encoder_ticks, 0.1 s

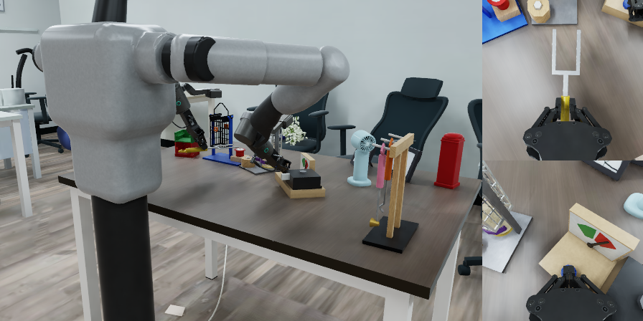R joints 86 35 -123 -104 118 -19 -60, 523 -156 42, 76 -7 -64, -10 -100 -1, 0. L joints -84 48 95 -123 -134 31 62, 391 79 117, 41 -21 -89, -45 -89 0, 14. Camera -606 -781 417, 79 56 -26, 58 -81 0
3032,2444,643,863,3392,1833,1364,0,1088,2595,3132,646,525,2405,2754,14

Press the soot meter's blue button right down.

3024,2440,641,871,3390,1829,1366,0,1088,2595,3132,646,525,2405,2754,0
